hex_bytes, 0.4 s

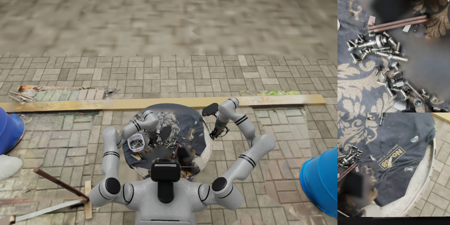R 282 1066 504, 0 100 0, 87 0 50, 16. L -83 1211 522, 0 100 0, -51 0 -86, 21. Camera 1227, 1 85 53, 100 -1 0

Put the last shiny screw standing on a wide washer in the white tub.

800800800800800800C318147FB81D800800800AF7
